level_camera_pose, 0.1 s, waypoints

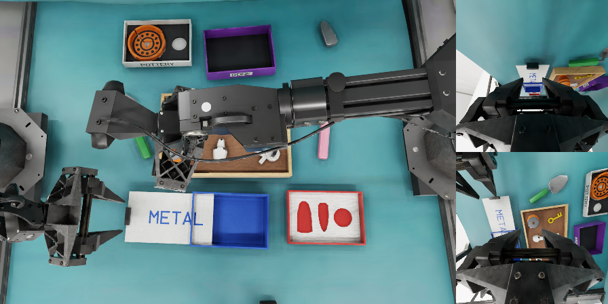R -92 538 116, -26 96 2, 15 2 99, 52. L -206 587 1, 50 87 -3, 4 1 100, 47. Camera 673, 0 98 20, 100 0 0
R477634279474596502515502599052 L449647250550587497504501600047

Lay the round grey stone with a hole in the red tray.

R476636281474596502515502599052 L449647250550587498504500600047
